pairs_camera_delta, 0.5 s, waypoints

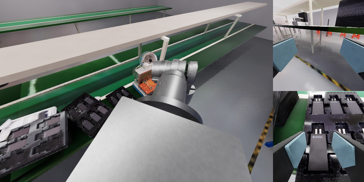R -116 151 829, -49 5 87, 74 -51 45, 47. L -457 753 412, -92 -29 26, 39 -71 59, 82. Base. Head -67 50. Camera 784, 1 -65 -76

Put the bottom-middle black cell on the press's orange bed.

R: position x=+50 y=-25 z=+30 rotation rx=-0.7 ry=-0.1 rz=+0.0 grip=-2 | L: position x=+0 y=+0 z=+0 rotation rx=+0.0 ry=+0.0 rz=+0.1 | base forward=+0 left=+0 turn_left=+0.0 | head pan=+0.2 tilt=+0.0
